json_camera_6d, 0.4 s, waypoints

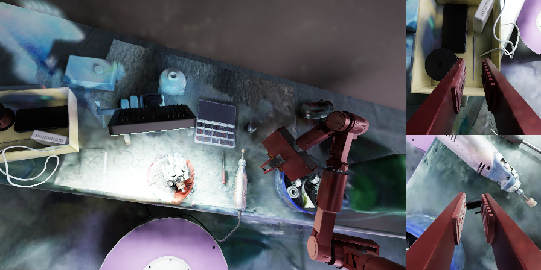R 234 125 723, -39 54 74, -53 -79 30, 16. L -573 -24 414, 24 22 95, 27 92 -28, 17. Base. Head -20 72. Camera 744, 22 -34 -91
{"right": {"position": [0.234, 0.125, 0.723], "rotation": [-0.754, 0.271, -0.598, -0.526, -0.794, 0.304], "gripper": 0.016}, "left": {"position": [-0.573, -0.024, 0.414], "rotation": [0.934, -0.319, -0.160, 0.267, 0.922, -0.282], "gripper": 0.017}, "base": [0.000, 0.000, 0.000], "head": [-0.350, 1.249]}

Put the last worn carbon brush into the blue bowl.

{"right": {"position": [0.394, 0.091, 0.717], "rotation": [-0.777, 0.345, -0.526, -0.511, -0.834, 0.208], "gripper": 0.013}, "left": {"position": [-0.573, -0.024, 0.413], "rotation": [0.934, -0.319, -0.159, 0.267, 0.922, -0.282], "gripper": 0.016}, "base": [0.000, 0.000, -0.002], "head": [-0.348, 1.248]}
